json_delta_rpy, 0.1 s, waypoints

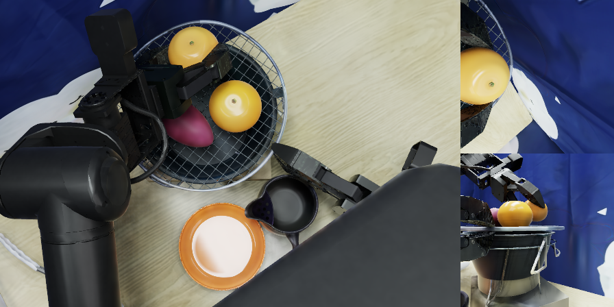R 236 -115 174, 90 43 -2, -2 -1 -100, 7. L 426 -101 210, 36 -68 -64, -59 -69 41, 72. Camera 159 16 1007, 13 -8 -99, -53 -85 0

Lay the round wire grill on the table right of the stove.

{"right": {"position": {"x": -0.1, "y": -0.4, "z": 0.2}, "rotation": {"roll": 0.3, "pitch": 0.0, "yaw": 0.0}, "grip": 0.00}, "left": {"position": {"x": 0.1, "y": 0.2, "z": -7.6}, "rotation": {"roll": 0.6, "pitch": 0.0, "yaw": -0.3}, "grip": 0.96}}
